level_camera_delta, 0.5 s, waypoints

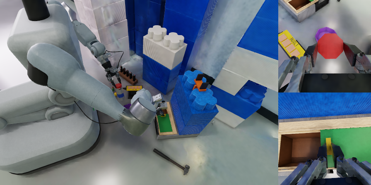R 182 927 512, 53 85 4, 8 -1 -100, 10. L -162 790 692, 45 72 -52, -65 -14 -75, 51. Camera 1022, 0 79 62, 100 0 0

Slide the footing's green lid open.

R500500477500500500490 L500500499500501501458
